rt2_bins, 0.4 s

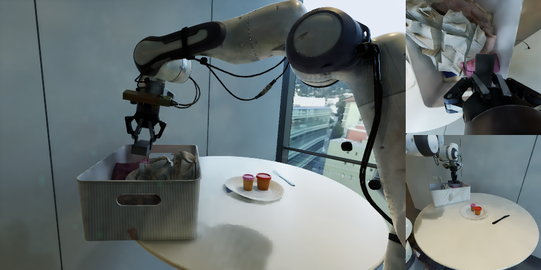R 679 182 184, 6 14 -99, 60 79 15, 46. Camera 35 477 339, 74 -65 -16, -66 -75 3

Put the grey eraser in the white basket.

0 130 131 109 128 128 127 236
